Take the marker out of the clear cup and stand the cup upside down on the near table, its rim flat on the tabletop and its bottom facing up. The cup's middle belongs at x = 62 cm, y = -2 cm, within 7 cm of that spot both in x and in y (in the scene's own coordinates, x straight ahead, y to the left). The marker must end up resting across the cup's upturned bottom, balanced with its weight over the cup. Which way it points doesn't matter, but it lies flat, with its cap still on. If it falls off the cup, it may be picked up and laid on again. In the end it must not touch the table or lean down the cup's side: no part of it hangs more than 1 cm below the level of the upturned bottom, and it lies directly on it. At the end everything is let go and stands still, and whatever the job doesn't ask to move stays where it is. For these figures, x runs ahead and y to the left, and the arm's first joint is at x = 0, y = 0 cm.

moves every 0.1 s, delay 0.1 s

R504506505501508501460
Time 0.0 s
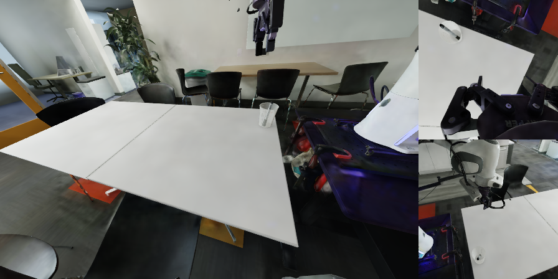C538 R541519368505598482500482402088e646415341

R507513510501516502460
R511519515502523503460
R514521518502526503460
R516520517503528504464
R517518516503529504474
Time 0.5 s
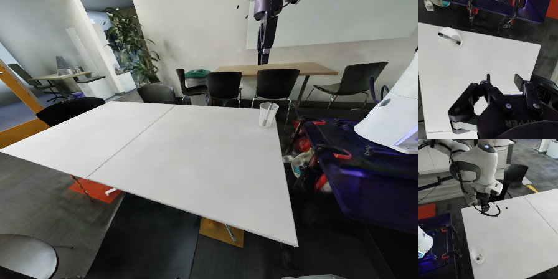C538 R543525372501599484480484403052e646415341

R517516515503529504483
R517516515504529504492
R517516515504529504500
R517517515505528503500
R517517516505528503500
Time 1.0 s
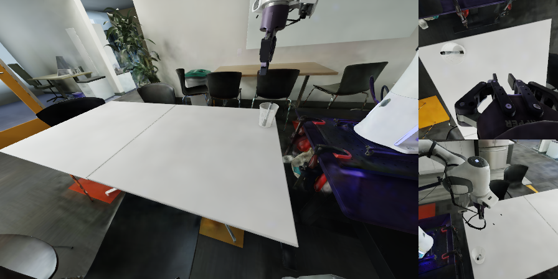C538 R547533378493599488447486416030e649415340

R517517517506528502500
R518517517506528502500
R518517518506528501500
R517517518506528501500
R517517518506528500500
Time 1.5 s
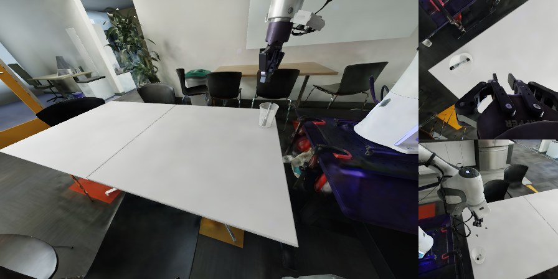C538 R553541384489599497422489439030e649415338

R516518518505528500500
R515520519505528500500
R514522520505528499500
R514523520505528499500
R513523519505528498500
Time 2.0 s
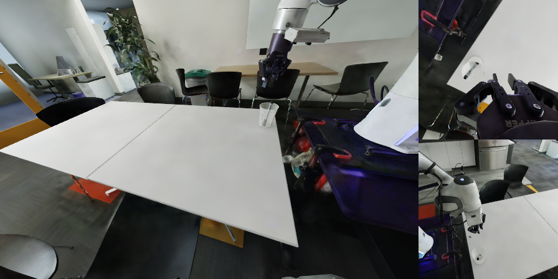C538 R558548391490599506405492470030e646415337

R513523519504528498500
R513523519504528498500
R512523520504528498500
R512524520504528498500
R511523519503528498500
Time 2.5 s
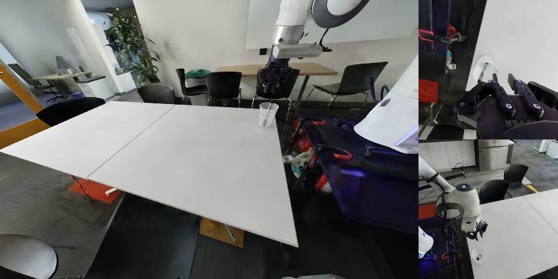C538 R564556397497599514400496504030e638415340

R510523519503528498500
R508522520503528498500
R503516516502520499500
R502515515501518499500
R502514515501518499500
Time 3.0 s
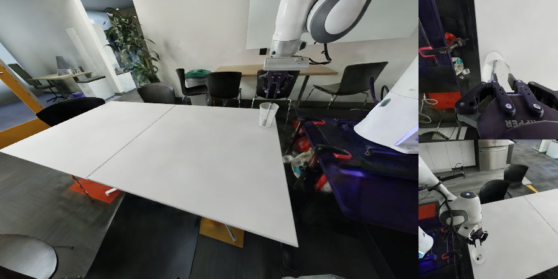C538 R569564402505598517406498535030e632416346

R503513515502517498500
R502510512501512498500
R502509510501511498500
R503508510501510498500
R504507511501510497500
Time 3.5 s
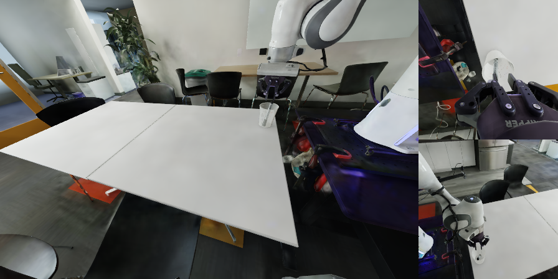C538 R570568405508598516414498551030e628417352

R505507511501510497500
R506507512501510496500
R506507512501510496500
R505505511501507497500
R504503509501505497500
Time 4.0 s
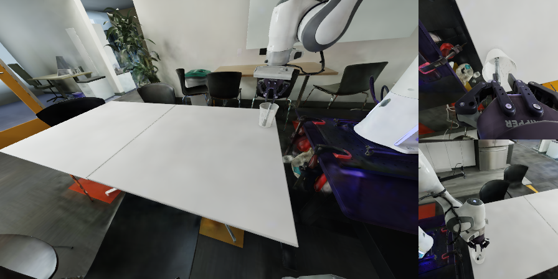C538 R571571406511598516420499560030e626418355

R504501508501503498500
R503500507501502498500
R503499507
R503499507
R503499506
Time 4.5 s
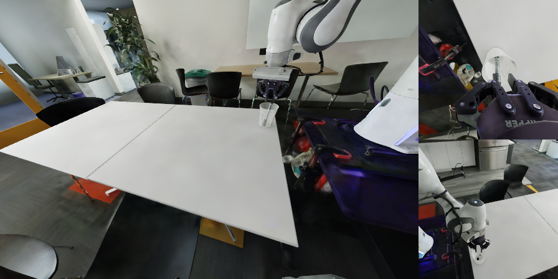C538 R572571407512598516421499562030e626419356

R502500504
R501500502
hold
hold
hold
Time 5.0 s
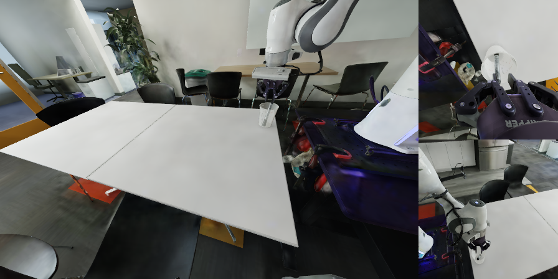C538 R572571409513598516422500563030e625419356

hold
R501501499500507500500
R502502499500514500500
R503511500500516500500
R504519501499515500500
R504526501499510500500
R502527502499506500500
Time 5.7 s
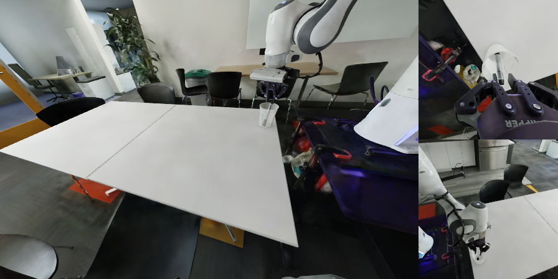C538 R574574409516598515432500574030e624420359

R499525502
R495521501
R494517500
R493514499500499503500
R493513498500499503500
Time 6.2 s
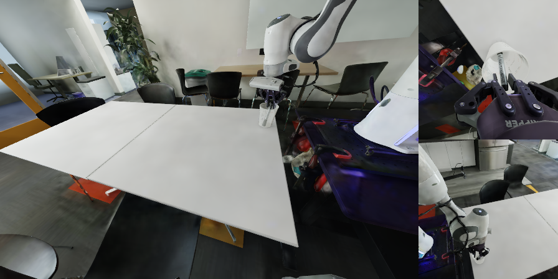C538 R577581410519597513435502576030e620423366

R493512498500499503500
R494512498500500503500
R493509498499500503500
R493506497499500503500
R493504497499499503500
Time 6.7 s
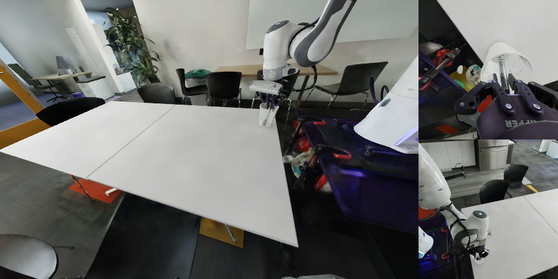C538 R577585411519597513436502576030e618425369

R493502497500499504500
R493502497500499504500
R494501496500499503500
R496501495
R498501496
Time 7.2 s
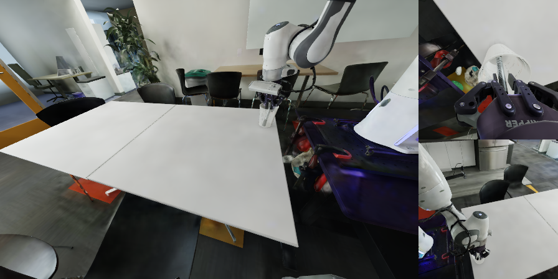C538 R576586411517598514435501576030e617426369

R499500497
R501500498
R502499498
R502499499
hold
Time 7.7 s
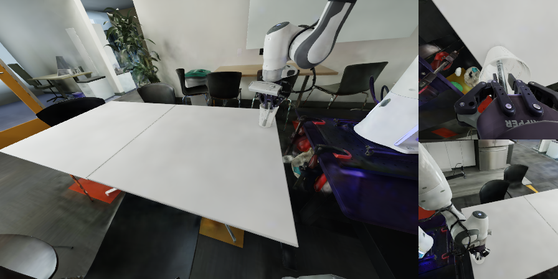C538 R575586410516598513435500576030e616426369

hold
hold
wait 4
R500498500500500500470
R500498500500500500470
R500498500500500500473
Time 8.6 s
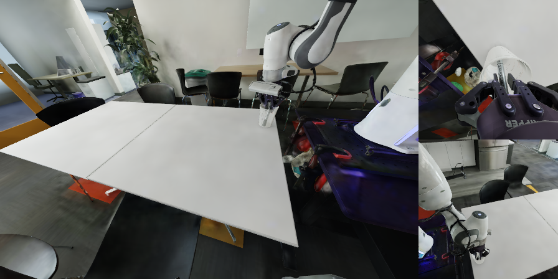C538 R576586410516598513435501576023e617426369

R500498500500500500482
R500498500500500500485
R501499500500500500485
R501483499500497500485
R501468499500494500490
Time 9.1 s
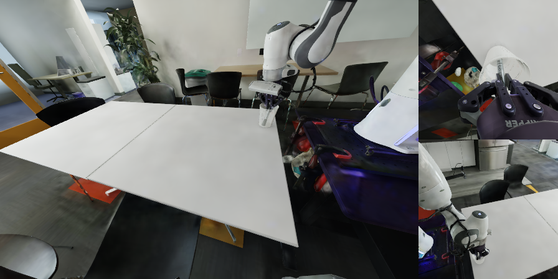C538 R575585410516598514435500576015e618425367

R501446500500490500490
R503429500500487499490
R506419500500485498490
R508416499500484498490
R503433503494486503490
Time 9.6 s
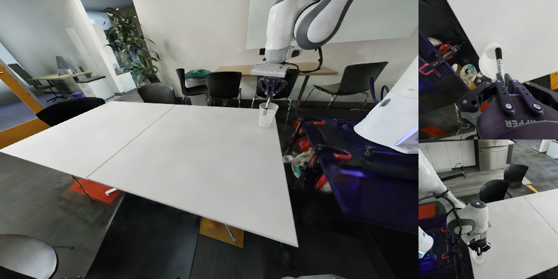C538 R573566412513598515426499567015e627418355

R496452507488489508490
R489476513482493511490
R485494518479495512490
R479504522477497512490
R474509525476497512490
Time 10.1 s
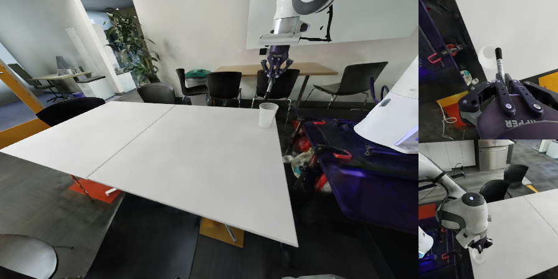C538 R572550415497600501420497560015e637415344

R470516526475497513490
R468520528475497513490
R467528530475497514490
R468535532475497514490
R471543532477497513490
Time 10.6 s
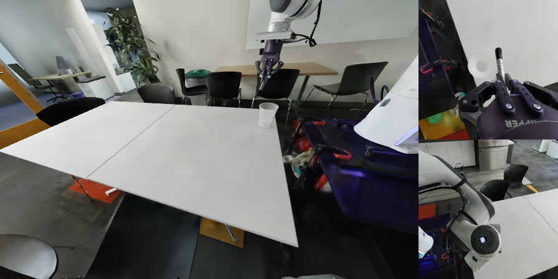C538 R564553422478594474420498560015e629419359

R473549531479497512490
R475550527482498510490
R476551524483498510490
R476552521484498510490
R477552520484498510490
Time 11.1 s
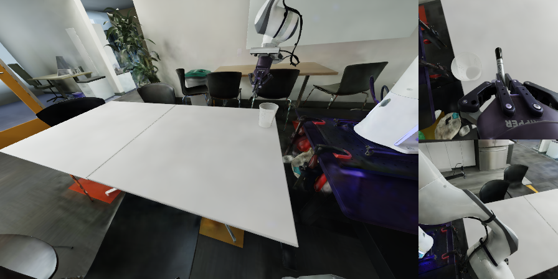C538 R558567430467583455420500559015e618431379

R480542517488499508490
R481543516488499508490
R481545515487499508490
R481546515487499509490
R484541513489499508490
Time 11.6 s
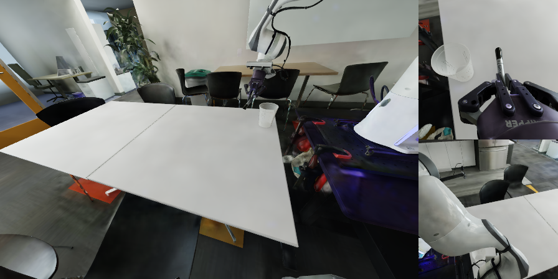C538 R554581434461574445419501559015e613445394

R487540511491500507490
R489536507492500506490
R490532505493500505490
R491528504494500505490
R491524503494500504490
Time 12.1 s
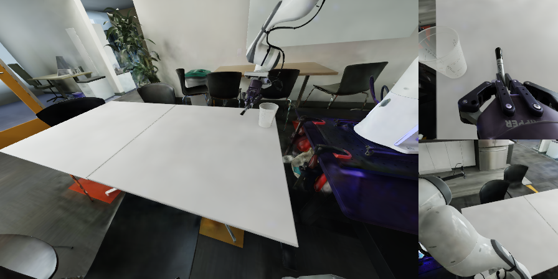C538 R552593437457568440419501559015e611457402

R492521502494500504490
R493519502495500504490
R494518501495500504490
R494518501495500504490
R495518500495500504490
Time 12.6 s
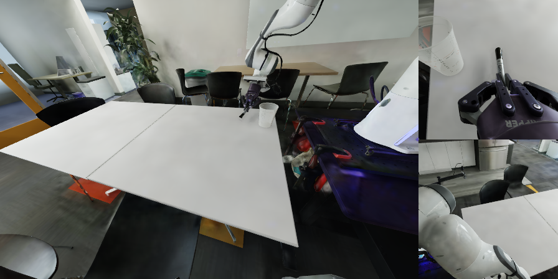C538 R551598438457566439419501558015e610463405

R495516500495500504490
R495513500496500503490
R495510500496500503490
R495508500496500503490
R495508499496500503490
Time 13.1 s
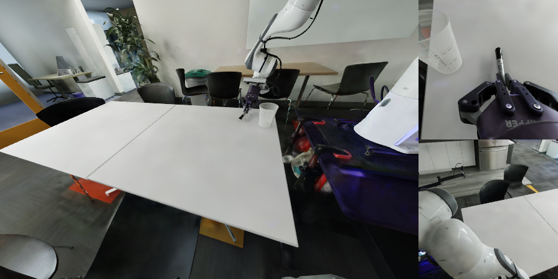C538 R551600438456565438419501558015e610465406

R496508499496500503490
R497509499497500502490
R498507500
R499504500
hold
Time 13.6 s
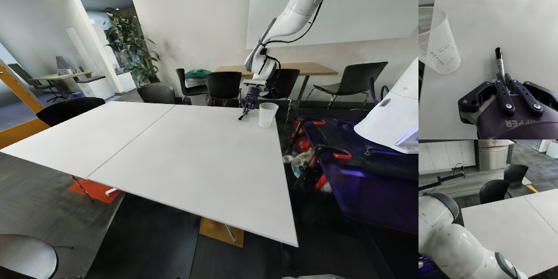C538 R550602438455562436419501558015e610469408

R499498500
R499497500
R500497499
R501498499
R502498498
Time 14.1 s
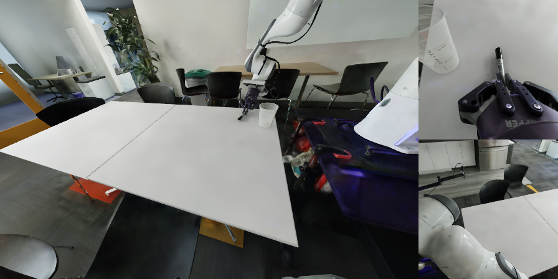C538 R549602438455562436419500558015e610470408

R502498498
R502498498
R502498498
R502498498
R502498498500500500540
R502498498500500500540
R504481500499499500540
R506464501498498501540
R517462494497496502540
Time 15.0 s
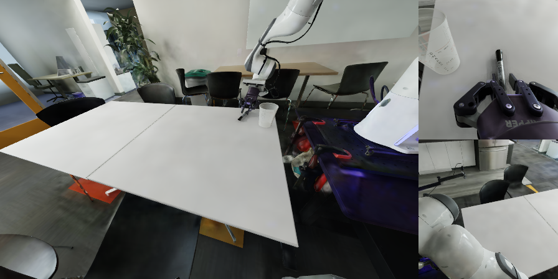C538 R549600438454561435418500558038e611468408

R530467485496494502540
R539477477495492502536
R544489471495491502527
R544496469495491503518
R542499469495491503509
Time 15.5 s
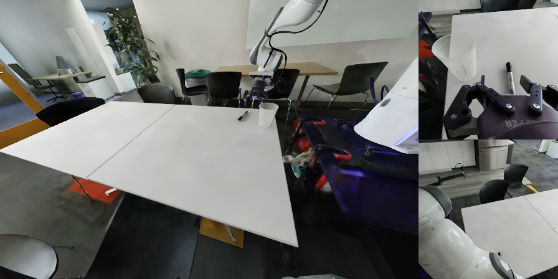C538 R559589432457555429415501552083e615461406

R533500476497493502500
R528500480498494501500
R525499484498494501500
R523498486498494501500
R521498488499495501500
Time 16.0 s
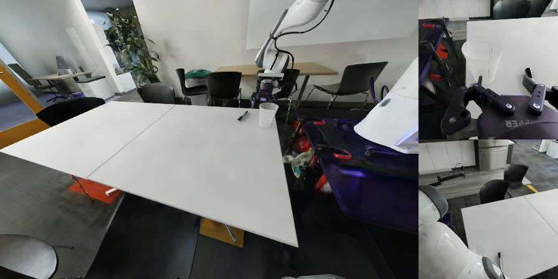C538 R569589422460549423411501546088e617459406

R519499491499495501500
R517499493500496501500
R515499495500496500500
R514499495500496500500
R513499495500496500500
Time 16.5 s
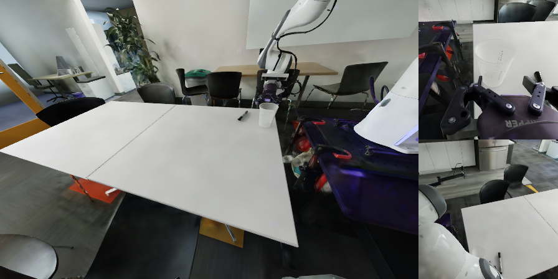C538 R574589418462547420410501544088e618458406

R513500496500496501500
R512500498500497500500
R510500500
R508500501
R506500502
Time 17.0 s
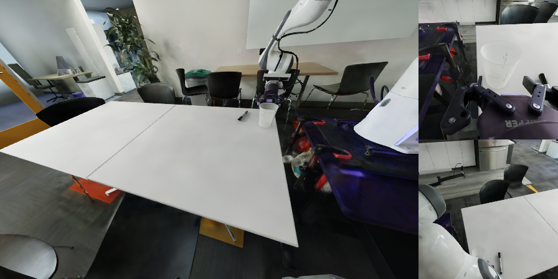C538 R576589416463546419409501542088e619458406

R506500502
R505500502
R503500502
R501501502
hold
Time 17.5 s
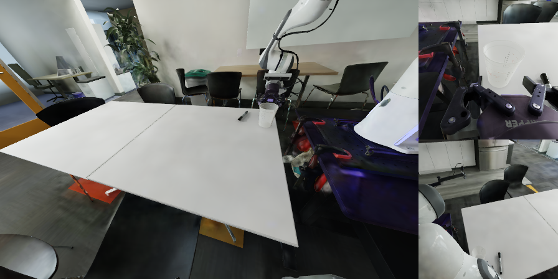C538 R577588417464547419409501541088e619457406

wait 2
R494508490
R490513482
R490514480
R487518479
R486519481
R486520483
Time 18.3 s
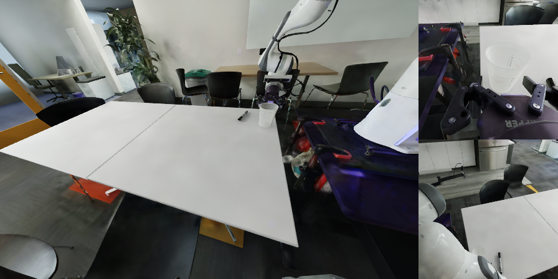C538 R576590411466545418408501539088e618457405

R487519486502502500500
R488518489502502500500
R489517491502503500500
R489516492502503500500
R489516492502503500500
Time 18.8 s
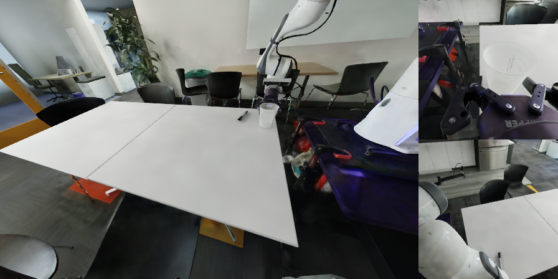C538 R574592406466545417408501538088e616458405

R489516492502502500500
R490516493502502500500
R491514495502502500500
R492513497502503500500
R492512499502503500500
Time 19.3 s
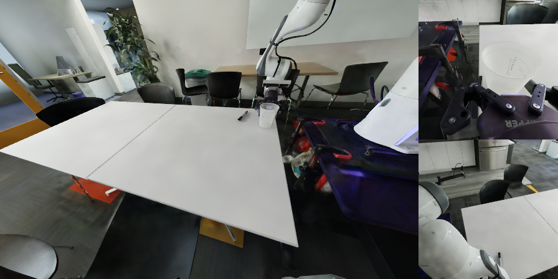C538 R573594404467545417407501538088e615458405

R493512499502503500500
R493512500502503500500
R494510499
R496507499
R498504499
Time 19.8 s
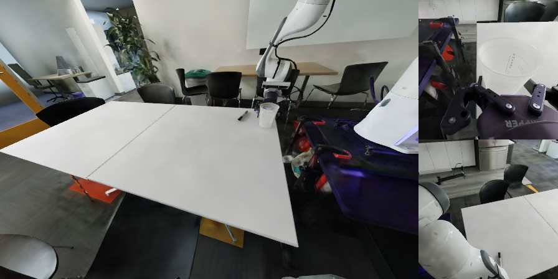C538 R571596404464546419408500540088e615459405

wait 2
R500498501
R500498501
R500498501
R500498501
R500498501
hold
R500498501
R500498501
R500498501500500500460
R500498501500500500460
